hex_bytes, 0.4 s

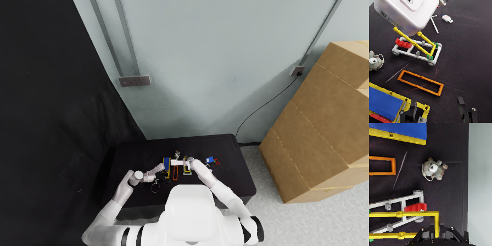R -8 1074 595, -22 74 64, -1 -65 76, 7. L -158 1086 441, 71 64 30, 39 0 -92, 71. Camera 1181, -2 74 67, 100 3 0

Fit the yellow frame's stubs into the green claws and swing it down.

7AF7E096DAFF80488CFFF800800800800800800000
